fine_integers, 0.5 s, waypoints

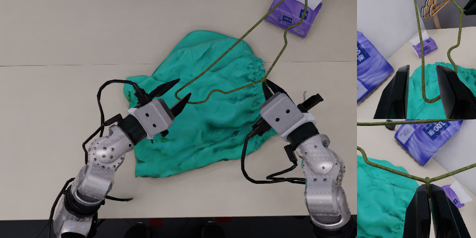R 418 -113 255, 83 49 -28, 56 -66 50, 4. L 387 46 256, 77 -62 -12, -61 -69 -38, 29. Camera 142 15 856, 30 4 -95, 14 -99 0
41850,-11269,25479,21505,12887,18749,436,38705,4587,25612,19025,-11337,19531,2864

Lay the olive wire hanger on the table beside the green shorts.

41838,-11265,25488,21525,12884,18717,0,42179,1708,24217,19177,-11127,19464,2784
